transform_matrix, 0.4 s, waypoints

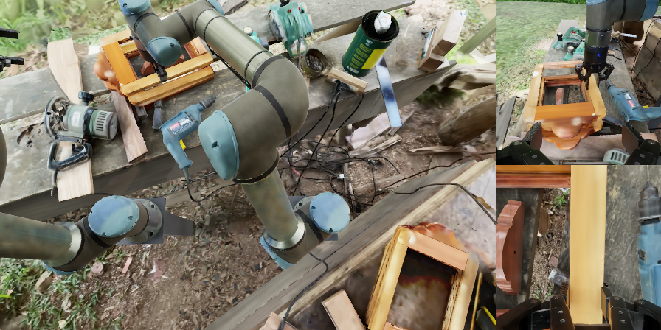R 500 228 138, -3 8 -100, -89 -46 -1, 37. L 441 537 360, 29 -73 -62, -93 -37 0, 88. Camera -73 -66 1007, 26 -1 -96, -2 -100 1
right matrix: 0.460 -0.887 -0.029 0.500 -0.884 -0.461 0.076 0.228 -0.081 -0.009 -0.997 0.138; gripper: 0.037
left matrix: 0.229 -0.929 0.291 0.441 -0.572 -0.370 -0.732 0.537 0.788 0.001 -0.616 0.360; gripper: 0.088

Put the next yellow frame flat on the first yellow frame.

right matrix: 0.461 -0.887 -0.030 0.500 -0.883 -0.462 0.077 0.229 -0.082 -0.009 -0.997 0.119; gripper: 0.000
left matrix: 0.229 -0.929 0.291 0.441 -0.572 -0.370 -0.732 0.536 0.788 0.001 -0.616 0.360
